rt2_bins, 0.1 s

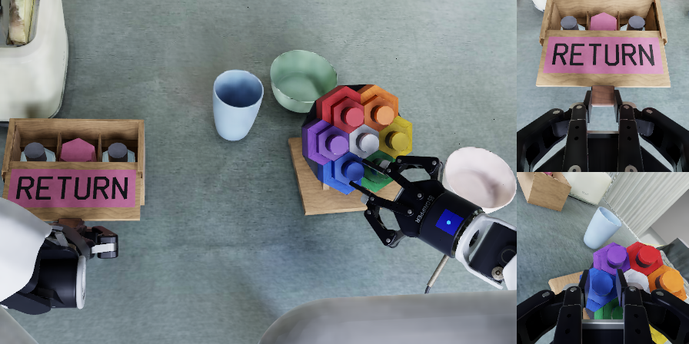R 429 -121 110, 74 60 -30, 65 -51 57, 33. L 372 284 90, 65 -1 -76, -2 -100 0, 30. Camera -24 178 845, 53 -17 -83, -11 -99 13

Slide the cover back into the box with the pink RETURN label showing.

0 128 128 128 128 128 128 162 129 128 128 128 128 128 182
